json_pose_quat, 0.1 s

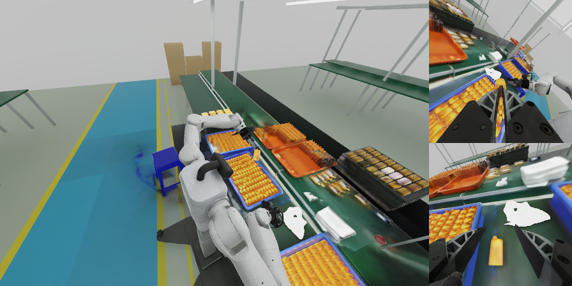R 384 -173 126, 80 7 -59, -8 -97 -22, 65. L 458 176 332, 14 -90 -41, -71 -38 59, 5. Camera -131 -337 1024, 34 67 -67, 89 -45 0
{"right": {"position": [0.384, -0.173, 0.126], "rotation": [0.081, -0.888, 0.086, -0.443], "gripper": 0.065}, "left": {"position": [0.458, 0.176, 0.332], "rotation": [0.475, 0.787, -0.292, 0.265], "gripper": 0.005}}

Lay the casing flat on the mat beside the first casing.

{"right": {"gripper": 0.066}, "left": {"position": [0.457, 0.173, 0.333], "rotation": [0.478, 0.783, -0.296, 0.265], "gripper": 0.000}}
